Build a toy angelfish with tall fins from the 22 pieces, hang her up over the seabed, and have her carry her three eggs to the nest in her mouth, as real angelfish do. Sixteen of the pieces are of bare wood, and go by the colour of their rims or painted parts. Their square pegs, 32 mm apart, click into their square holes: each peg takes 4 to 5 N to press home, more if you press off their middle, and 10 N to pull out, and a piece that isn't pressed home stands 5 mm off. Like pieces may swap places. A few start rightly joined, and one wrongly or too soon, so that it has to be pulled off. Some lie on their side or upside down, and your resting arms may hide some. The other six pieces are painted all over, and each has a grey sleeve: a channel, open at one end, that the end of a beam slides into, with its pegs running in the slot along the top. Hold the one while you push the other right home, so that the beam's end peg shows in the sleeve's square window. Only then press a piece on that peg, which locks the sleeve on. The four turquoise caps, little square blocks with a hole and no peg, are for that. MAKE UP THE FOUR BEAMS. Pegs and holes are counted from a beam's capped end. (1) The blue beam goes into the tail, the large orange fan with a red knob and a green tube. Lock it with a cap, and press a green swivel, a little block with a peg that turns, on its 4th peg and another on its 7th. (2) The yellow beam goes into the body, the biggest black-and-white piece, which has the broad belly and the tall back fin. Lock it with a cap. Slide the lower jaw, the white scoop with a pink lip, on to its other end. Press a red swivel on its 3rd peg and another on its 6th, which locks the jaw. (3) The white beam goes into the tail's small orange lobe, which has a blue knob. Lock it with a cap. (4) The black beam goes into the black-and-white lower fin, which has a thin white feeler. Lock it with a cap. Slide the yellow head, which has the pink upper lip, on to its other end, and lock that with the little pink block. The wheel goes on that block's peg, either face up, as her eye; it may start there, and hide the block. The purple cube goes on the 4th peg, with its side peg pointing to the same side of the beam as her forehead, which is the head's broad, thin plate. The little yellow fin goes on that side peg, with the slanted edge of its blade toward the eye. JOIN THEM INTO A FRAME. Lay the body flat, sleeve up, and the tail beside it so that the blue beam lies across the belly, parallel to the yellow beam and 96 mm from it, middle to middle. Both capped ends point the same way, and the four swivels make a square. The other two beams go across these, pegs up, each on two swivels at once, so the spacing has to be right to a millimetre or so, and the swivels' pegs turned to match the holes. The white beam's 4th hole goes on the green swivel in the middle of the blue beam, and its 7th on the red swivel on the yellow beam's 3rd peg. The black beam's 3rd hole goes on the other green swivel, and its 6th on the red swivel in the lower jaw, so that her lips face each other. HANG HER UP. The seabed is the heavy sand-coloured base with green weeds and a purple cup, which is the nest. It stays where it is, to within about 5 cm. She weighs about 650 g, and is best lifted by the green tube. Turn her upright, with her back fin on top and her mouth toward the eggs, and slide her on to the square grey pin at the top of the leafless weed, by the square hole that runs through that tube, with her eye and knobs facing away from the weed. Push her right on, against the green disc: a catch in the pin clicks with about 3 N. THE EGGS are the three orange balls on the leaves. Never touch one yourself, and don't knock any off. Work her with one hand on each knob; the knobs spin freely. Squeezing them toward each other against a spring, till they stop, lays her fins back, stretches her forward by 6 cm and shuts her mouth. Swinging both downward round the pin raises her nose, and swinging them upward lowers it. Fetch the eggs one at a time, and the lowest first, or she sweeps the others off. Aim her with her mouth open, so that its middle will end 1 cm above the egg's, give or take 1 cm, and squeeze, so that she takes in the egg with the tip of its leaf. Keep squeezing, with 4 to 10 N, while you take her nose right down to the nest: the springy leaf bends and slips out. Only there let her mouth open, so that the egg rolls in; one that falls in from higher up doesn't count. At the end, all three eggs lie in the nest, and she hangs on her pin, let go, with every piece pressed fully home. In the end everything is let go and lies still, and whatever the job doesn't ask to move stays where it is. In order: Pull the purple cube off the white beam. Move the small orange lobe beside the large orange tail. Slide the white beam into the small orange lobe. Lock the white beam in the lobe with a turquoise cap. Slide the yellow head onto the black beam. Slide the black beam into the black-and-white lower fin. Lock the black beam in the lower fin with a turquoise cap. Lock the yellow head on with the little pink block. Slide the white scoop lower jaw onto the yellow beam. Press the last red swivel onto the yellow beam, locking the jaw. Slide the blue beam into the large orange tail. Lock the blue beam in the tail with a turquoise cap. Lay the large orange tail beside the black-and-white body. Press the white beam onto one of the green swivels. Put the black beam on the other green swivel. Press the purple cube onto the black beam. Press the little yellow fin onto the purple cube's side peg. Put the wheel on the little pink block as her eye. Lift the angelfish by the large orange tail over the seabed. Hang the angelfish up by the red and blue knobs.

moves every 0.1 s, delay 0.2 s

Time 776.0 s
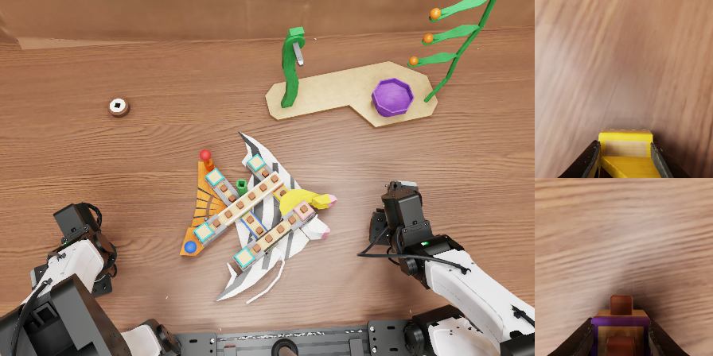C570 R560719309504586551600502491031 L396720273452585481464500593031

R502504498
R502504498
R501504498
R501504498
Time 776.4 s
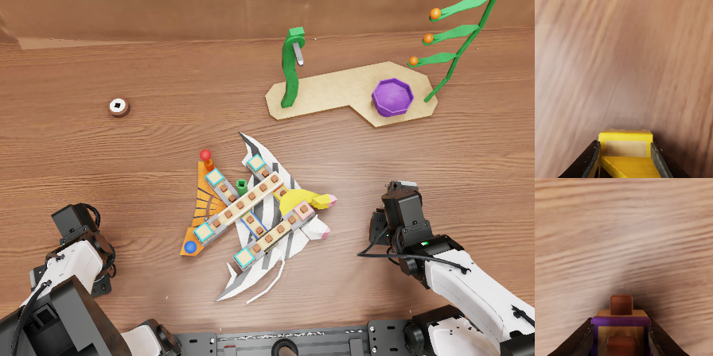C570 R560719309504586551600501491031 L396720273452586482464500593031

R501504498
R501504498
R500482504501497500490 L497479506503502501490
R498460509504495501490 L493458510505504501490
R496449512509488502490 L491447515509511501490
R491443521516481503490 L490447517512518501490
R491450514515475502490 L498456510509524498490
R490457507513472500490 L502460507507527496490
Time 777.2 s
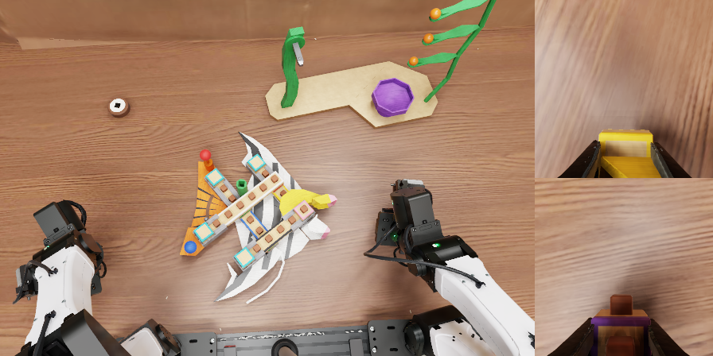C570 R562709309500583555600502496031 L394706274453588491470494595031

R488457506513470500490 L504461509507529496490
R487456505514469500490 L505461509508530497490
R486455504514468501490 L506461510508531498490
R484454503515467501490 L508461510508531498490
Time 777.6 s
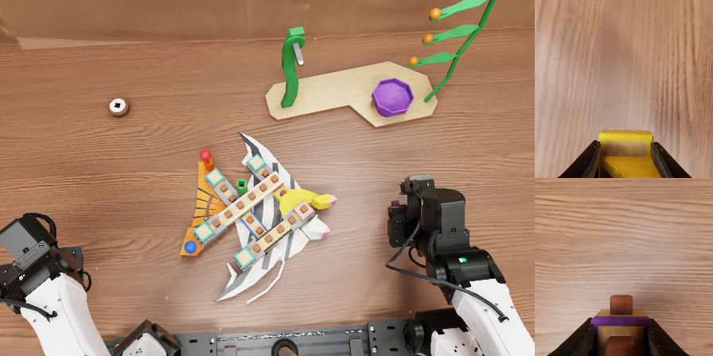C570 R563701308487578561598502517031 L396695273458590507492489599031

R482453503515467501490 L509461511509532498490
R481451502516466501490 L510460511510532499490
R480449502518466501490 L511459513511532500490
R479447503519466501490 L511457515512532502490
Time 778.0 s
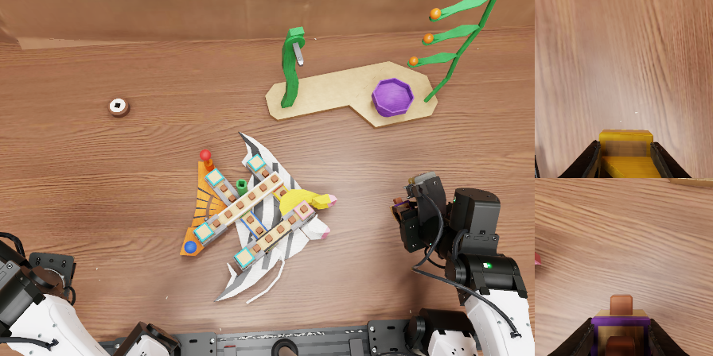C570 R561691307468572561590502544031 L399683272468592524519481596031

R477448502520467502490 L513457515513532503490
R477448502520467502490 L515458515513532503490
R475450499519468502490 L519461515513532503490
R474451499520468502490 L520463516514531504490
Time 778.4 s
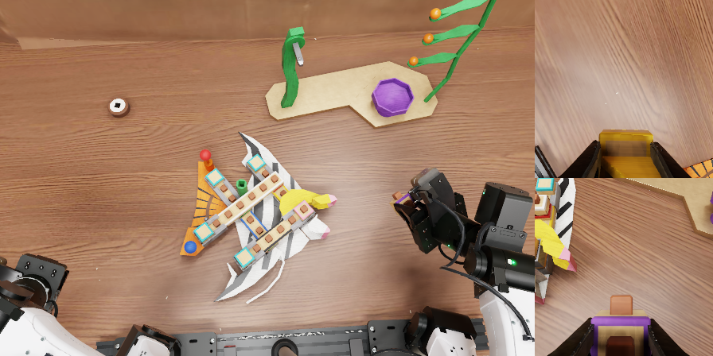C570 R558681307452565560577497564031 L403673273478589539540472587031

R471454497521469503490 L525470516514531504490
R469457496521470503490 L529474515515530504490
R465464494520470503490 L532481515515530504490
R462471492520471503490 L533485515516529506490
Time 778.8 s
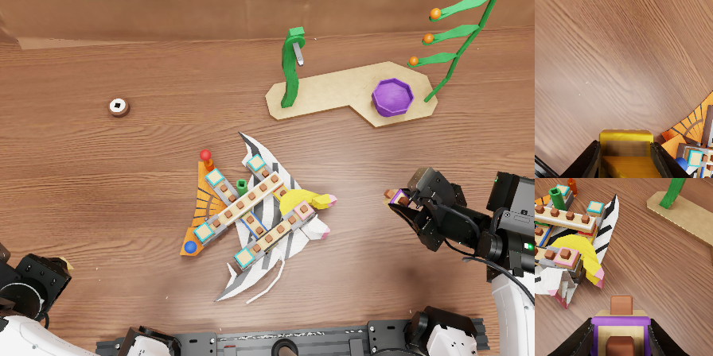C570 R550672306434556550554489583031 L412665276494584554563461567031

R460477490519471504490 L535487514516528507490
R461480489518472504490 L537491512516527505490
R462485488516472505490 L539495511515527503490
R462489487515472505490 L539497511516528503490
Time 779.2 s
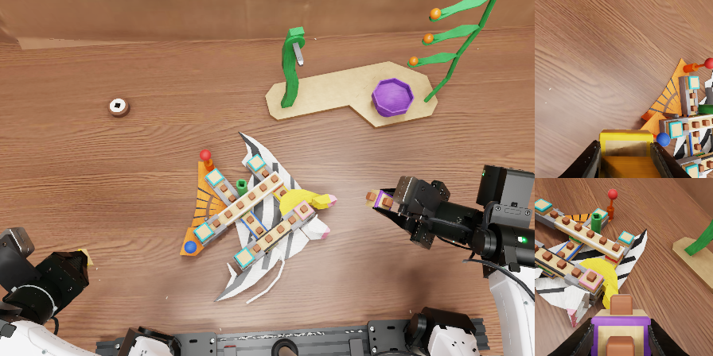C570 R540668303421548538530476592031 L423662278506576565579457543031

R467497488514472505490 L539496511517527504490
R472504488514473505490 L539495511517528504490
R481510490512478505490 L540495511517527503490
R488511491510483505490 L540495510517526503490
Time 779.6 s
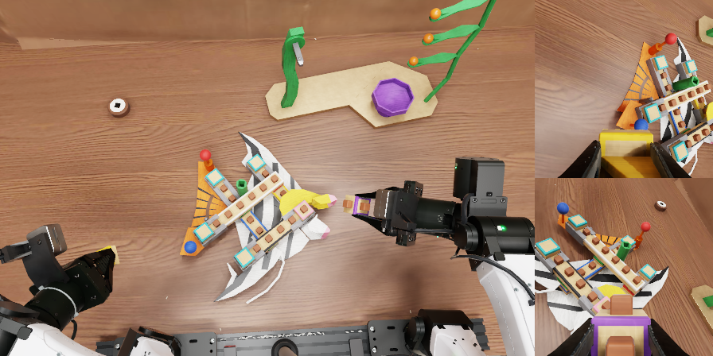C570 R531670301413543522507466594031 L434662280521568570588456516031

R492510493508489504490 L540495509518525502490
R493510495506492504490 L540495508517525501490
R494511494504494504490 L540495508518524500490
R494513494501495505490 L540494507518523500490
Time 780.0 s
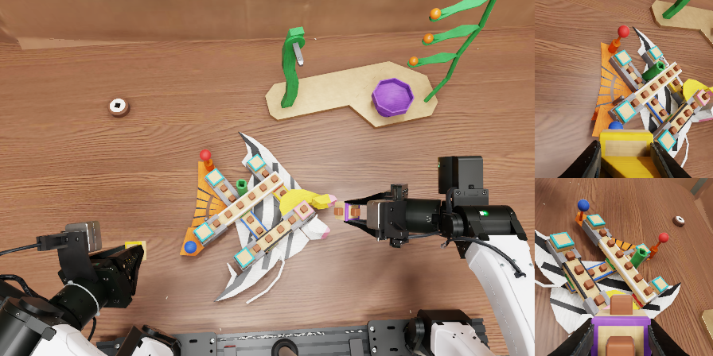C570 R530676300411542517499459591031 L446662283538559572590459486031

R494507494500496505490 L540494506518522499490
R494500494500496504490 L540493505516522498490
R494495495500496504490 L540494504514521495490
R494495495500496504490 L540495502512520494490
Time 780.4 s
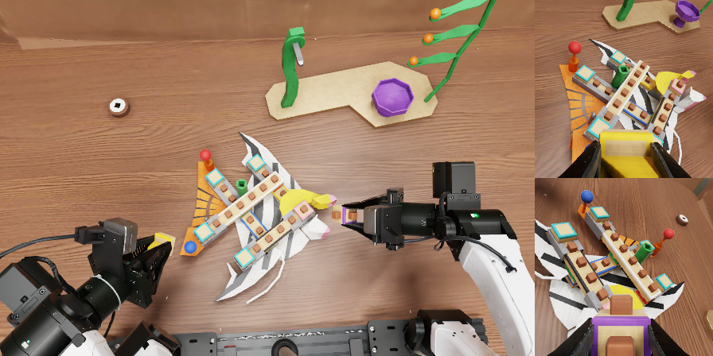C570 R530679300411541517498459591031 L456661285551549571586471458031

R494494495500496504490 L541496500510519492490
R495494495500496504490 L541497499509519492490
R495494495500497504490 L540499497507518492490
R495494496500497504490 L539500497506518493490
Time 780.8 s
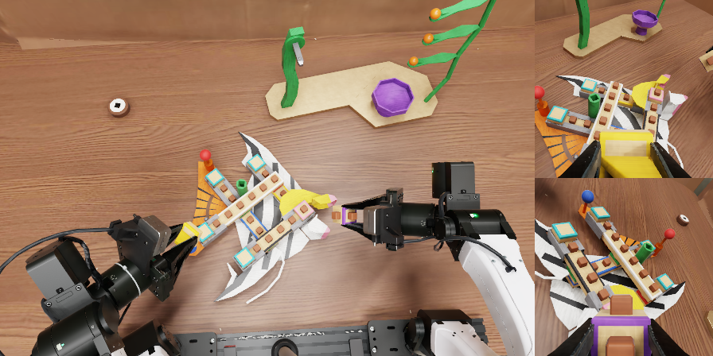C570 R530680300411541517498459591031 L467660288566537566574486434031

R495494495500497505490 L537501497505517494490
R495494495500497505490 L535504498505517495490
R495494495500497504490 L534505499506516497490
R495494496500497504490 L533506500507516498490
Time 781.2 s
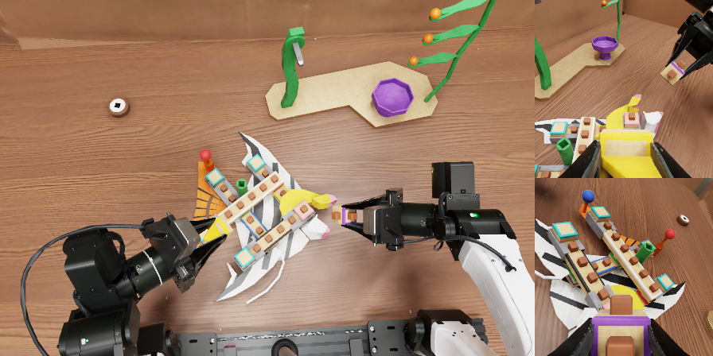C570 R530680300410541516498459591031 L480658289581524554556497417031

R495494496500497504490 L533508502508516498490
R495494496500497504490 L532509502508515499490
R495494496500497504490 L533510501509516499490
R495494496500497504490 L533509501510516499490
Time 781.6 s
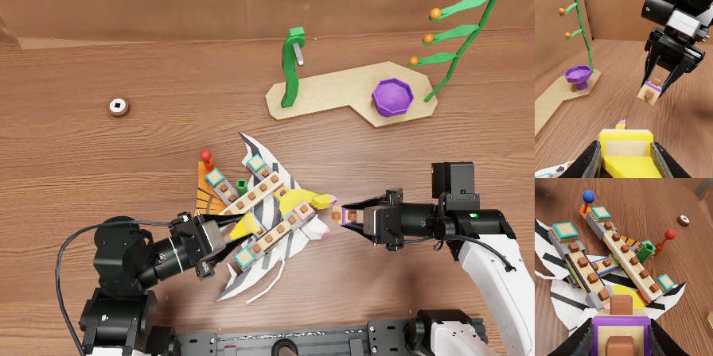C570 R530680300410541516498459591031 L492657290592514538536513408031

R495494496500497504490 L533510500511516499490
R497496497500498503490 L533510498513517499490
R498497498 L530514497514517499490
R499498499 L528518495514518498490
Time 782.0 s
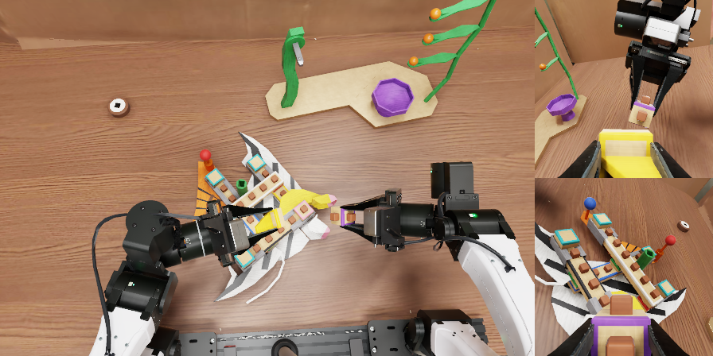C570 R529678299409539515497459591031 L501658293596508525523526406031

L524520494511516499490
L522520492508514499490
L520516493505509500490
L518513493502506500490
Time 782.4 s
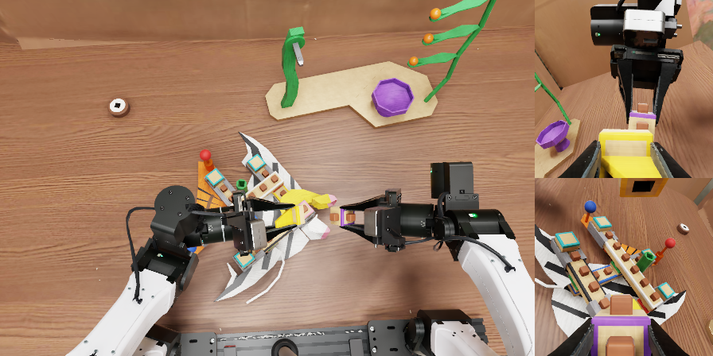C570 R528678299409538514497459591031 L508663295599504512510539409031

L515510495500504500490
L510507497
L510507499
L510504499
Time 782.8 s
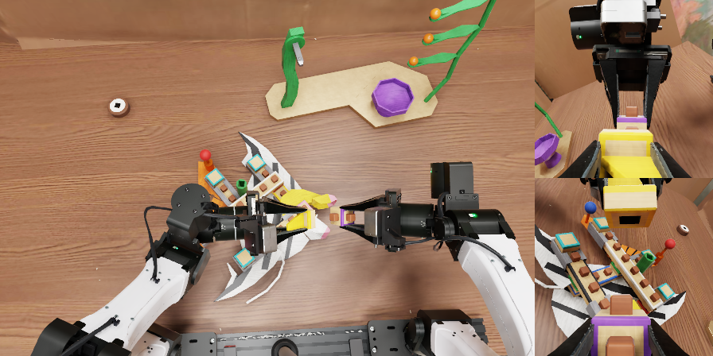C570 R528678299409538514497459591031 L512667294600504507505541409031

L512506500
L512505501
L512505502
L510502501
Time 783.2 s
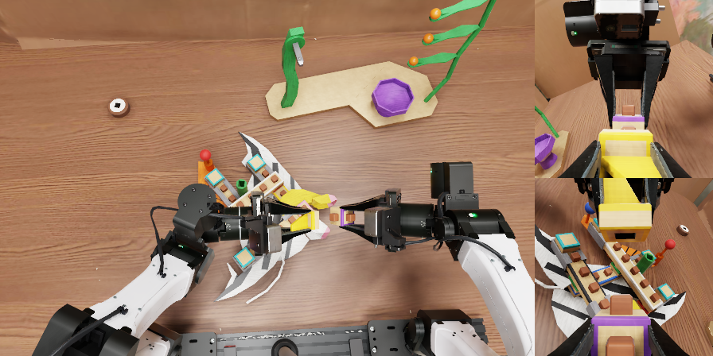C570 R528678299408538514497459591031 L514669294600504506504541409031

L507499501
L506497500
L506496500
L506496500
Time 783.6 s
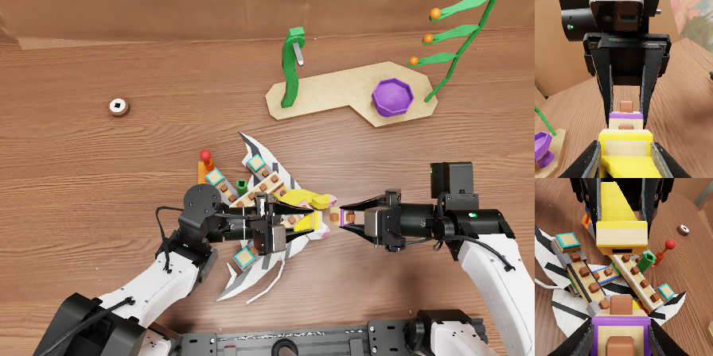C570 R528678299408538514497459591031 L515670295600505507504540409031

L506496500
L506496500
L506496499
L504496501
L503497501
L502497501
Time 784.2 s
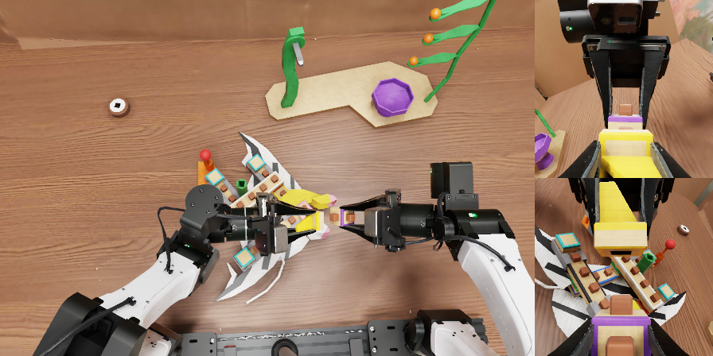C570 R528678299408538514497459591031 L516670294600504506504540409031

L502498501
L502498501
L502498501
L502498501
L502498501
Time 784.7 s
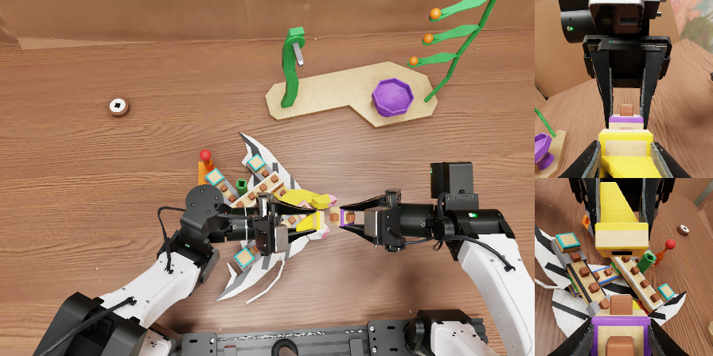C570 R528678299408538514497459591031 L516670294600504507504540409031

L502498501
L502498501
L502497501
L506498501
L508500501
L509502501
L509502502500500501490
L510501502
L510501502
